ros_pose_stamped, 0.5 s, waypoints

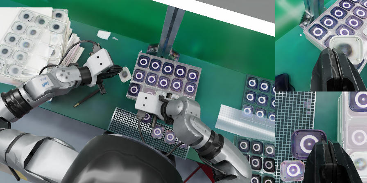R 196 26 62, -9 48 -88, 99 17 -1, 2. L 258 154 131, 63 -54 -55, -64 -77 1, 1. Camera 102 20 720, 20 9 -98, 43 -90 0
right_pose: {position: {x: 0.1959, y: 0.0263, z: 0.0623}, orientation: {x: -0.626, y: -0.739, z: -0.158, w: 0.193}}
right_gripper: {position: 0.0023}
left_pose: {position: {x: 0.2579, y: 0.1536, z: 0.1315}, orientation: {x: 0.829, y: -0.300, z: 0.443, w: 0.166}}
left_gripper: {position: 0.0012}

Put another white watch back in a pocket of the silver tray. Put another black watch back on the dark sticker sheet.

right_pose: {position: {x: 0.1861, y: 0.0222, z: 0.0582}, orientation: {x: -0.623, y: -0.741, z: -0.158, w: 0.194}}
right_gripper: {position: 0.0000}
left_pose: {position: {x: 0.2577, y: 0.1240, z: 0.1107}, orientation: {x: 0.814, y: -0.342, z: 0.431, w: 0.185}}
left_gripper: {position: 0.0000}
